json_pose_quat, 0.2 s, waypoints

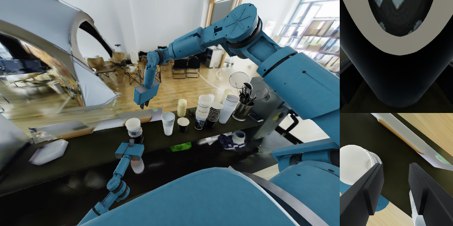R 613 -98 248, 29 19 -94, 51 -86 -2, 29. L 572 -7 24, 86 -49 -17, -49 -87 0, 67. Base. Head -23 40. Camera 54 -24 645, 70 -31 -64, -40 -92 1
{"right": {"position": [0.613, -0.098, 0.248], "rotation": [0.056, -0.951, -0.257, -0.165], "gripper": 0.029}, "left": {"position": [0.572, -0.007, 0.024], "rotation": [0.164, 0.739, -0.195, 0.623], "gripper": 0.067}, "base": [0.000, 0.000, 0.000], "head": [-0.401, 0.697]}

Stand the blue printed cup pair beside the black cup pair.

{"right": {"position": [0.609, -0.067, 0.235], "rotation": [0.058, -0.948, -0.267, -0.165], "gripper": 0.030}, "left": {"gripper": 0.064}, "base": [0.000, 0.000, 0.001], "head": [-0.400, 0.695]}
